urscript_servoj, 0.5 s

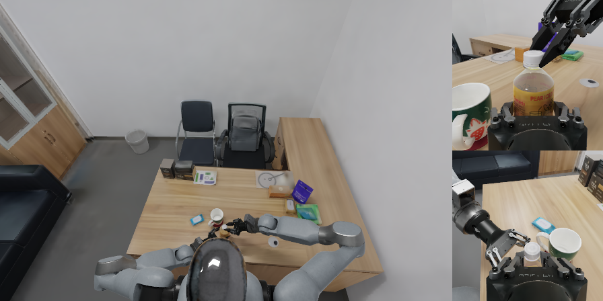R joints 21 38 -90 117 67 -13 -7, 377 13 174, 18 74 -65, 97 -25 -1, 28. L joints 51 -32 43 -111 -40 -8 -12, 385 11 88, 61 -72 -34, -76 -65 0, 67. Camera -94 -28 1346, 68 5 -73, 6 -100 -1
servoj([0.3655, 0.6670, -1.5775, 2.0354, 1.1658, -0.2305, -0.1298]) # right
rq_move(185) # right
servoj([0.8933, -0.5511, 0.7539, -1.9291, -0.7049, -0.1351, -0.2113]) # left
rq_move(86) # left

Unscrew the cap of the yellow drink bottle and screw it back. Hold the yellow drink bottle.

servoj([0.0709, 0.7151, -1.4188, 2.3050, 1.4556, -0.2452, 0.7736]) # right
rq_move(254) # right
servoj([0.8941, -0.5500, 0.7552, -1.9314, -0.7059, -0.1326, -0.2079]) # left
rq_move(186) # left
